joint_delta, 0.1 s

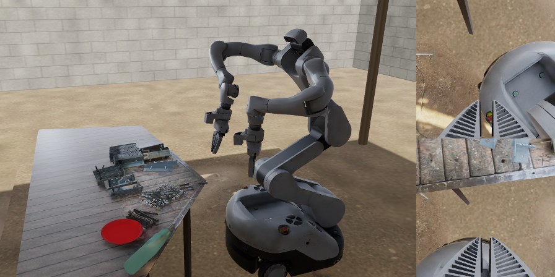R joints 51 -45 -127 -132 152 4 -63, 408 -95 81, 24 1 -97, 1 -100 0, 12. L joints -19 67 90 -128 -139 59 63, 314 174 50, 0 -6 -100, -57 -82 5, 18. Base. Camera 1070 1714 854, -31 -89 -34, -94 33 0

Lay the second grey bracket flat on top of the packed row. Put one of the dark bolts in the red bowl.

R518517497500514519502499 L294477716485431422500500 B500500500
